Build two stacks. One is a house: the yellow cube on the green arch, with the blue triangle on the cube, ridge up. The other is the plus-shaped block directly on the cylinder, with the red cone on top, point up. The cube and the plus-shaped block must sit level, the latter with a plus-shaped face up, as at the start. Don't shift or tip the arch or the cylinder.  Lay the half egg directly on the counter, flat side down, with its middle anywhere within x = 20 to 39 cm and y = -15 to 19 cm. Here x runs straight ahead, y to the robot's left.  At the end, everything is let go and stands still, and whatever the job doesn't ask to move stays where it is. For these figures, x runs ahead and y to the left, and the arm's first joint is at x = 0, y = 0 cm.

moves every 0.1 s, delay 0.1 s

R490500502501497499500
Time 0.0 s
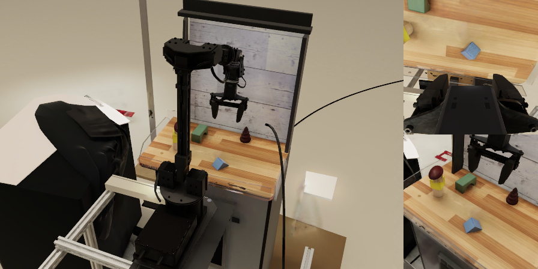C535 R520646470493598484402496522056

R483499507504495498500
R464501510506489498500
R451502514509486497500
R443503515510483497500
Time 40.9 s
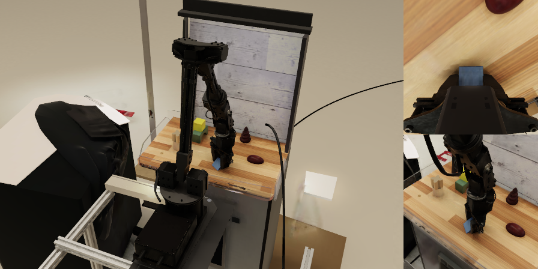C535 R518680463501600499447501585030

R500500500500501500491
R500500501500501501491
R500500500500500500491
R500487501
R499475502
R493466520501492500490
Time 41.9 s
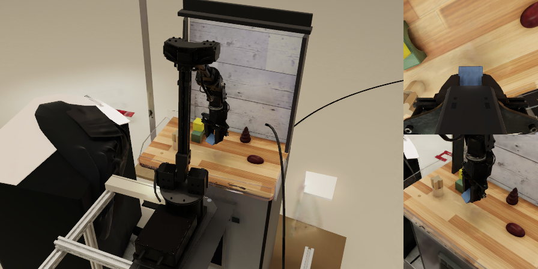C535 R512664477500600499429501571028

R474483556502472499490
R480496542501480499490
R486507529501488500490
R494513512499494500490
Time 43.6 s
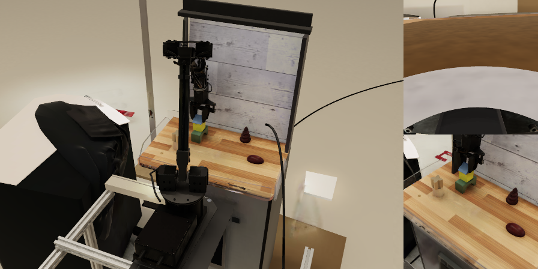C535 R502665498501600500409501541032

R499500500501499500515
hold
hold
hold
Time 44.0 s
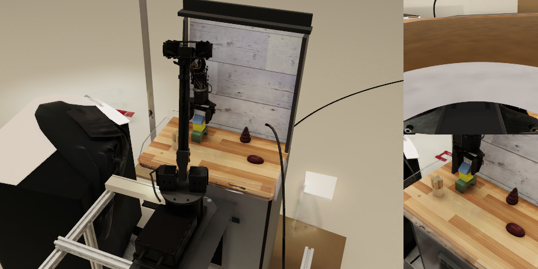C535 R502665498501600500409501541050

hold
R500486500
R501472500
R514461499504500498500
R527452500509500496500
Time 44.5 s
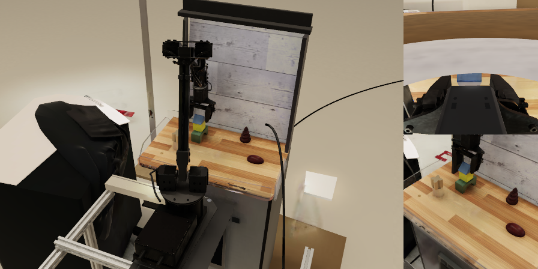C535 R502661496501600498408501540050

R550470497515501494500
R568492494519501492500
R571514488517503492500
R565526486514504494500
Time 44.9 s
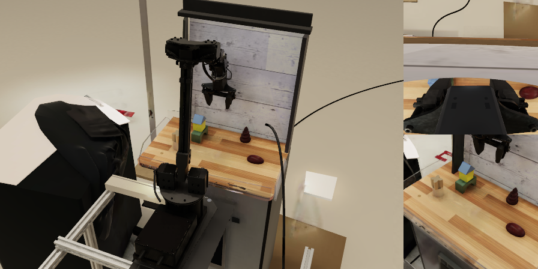C535 R520653497508597521407500536050

R547526488509504497500
R533522491506504499500
R517520493502503500500
R506515495500503501500
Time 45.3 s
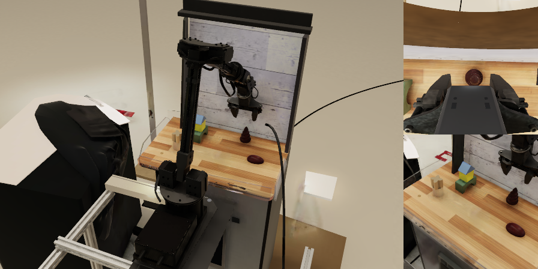C535 R537660495515592535407501536050

R502510498
R502508499
R502505499
R502502498
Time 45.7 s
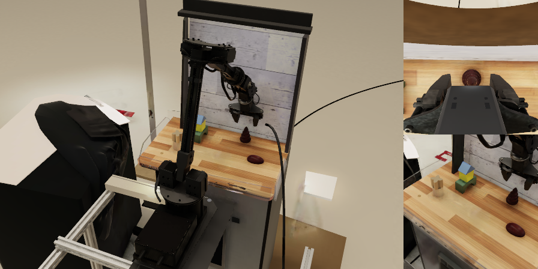C535 R538664494515592535407501537050

R502501498
R501501499
R501501499
R502501499
R502501499
hold
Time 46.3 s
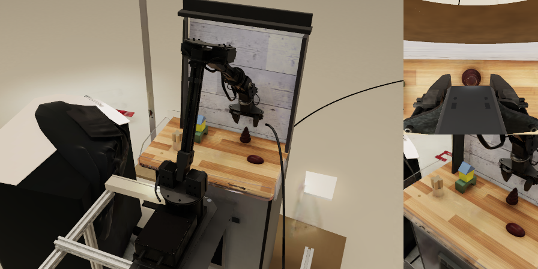C535 R538664494515593535407500538050

hold
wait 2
R500510500
R499520500
R499522499
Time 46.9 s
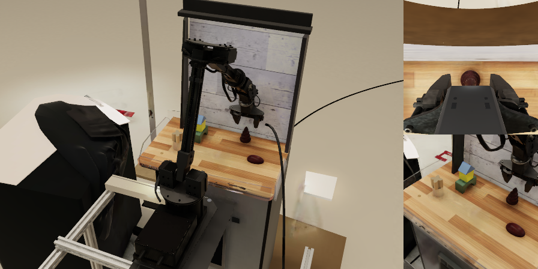C535 R538666494515592536408500538050

R499518498
R500510500499500500483
R499505499499500500483
R500501500500500500468
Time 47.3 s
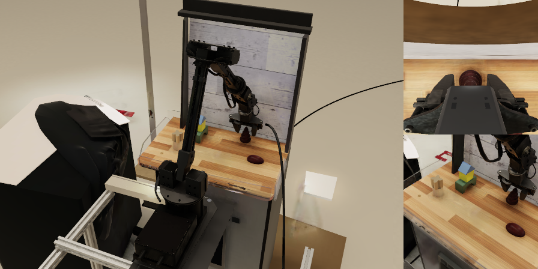C535 R538673494514593535407500538038

R500500501500500500476
R500500501500500500488
R500500500500500500491
R500500500500500500491
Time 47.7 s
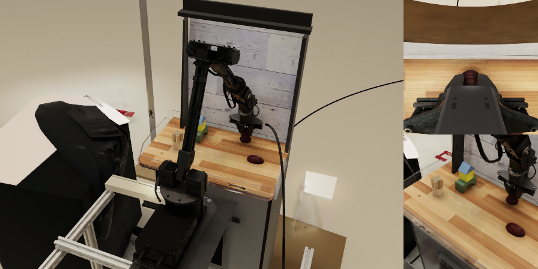C535 R538673494514593535407500538020

R500499501500500500491
R500484501
R499470501
R486457499500498500490
R476445498502496498490
R456450496503492498490
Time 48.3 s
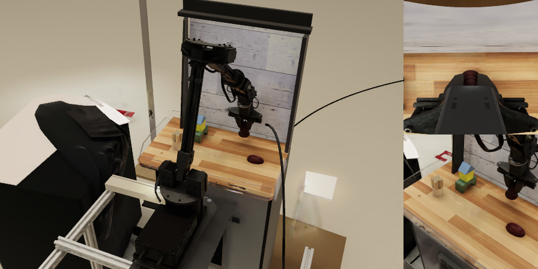C535 R535663492513594533408499539020

R438461492502489498490
R427475489500487499490
R423482490501486499490
R425494489501486499490
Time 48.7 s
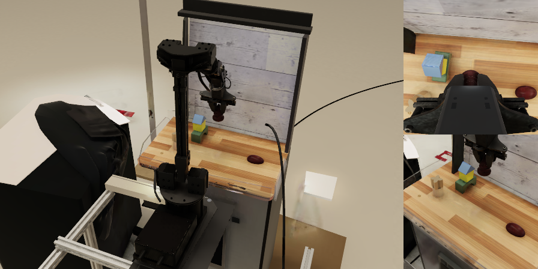C535 R513650489510593536404499529020

R427502488500485499490
R447512491500488499490
R464519494500491499490
R483517497500496499490
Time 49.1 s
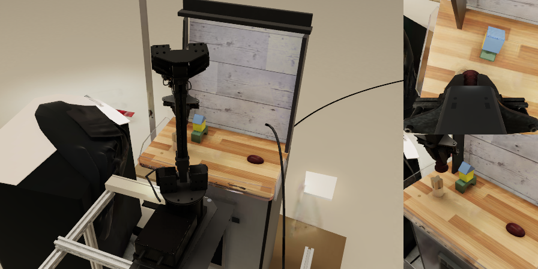C535 R490652484506593537401500516020

R493514498
R498510499
R499507499
R499503499
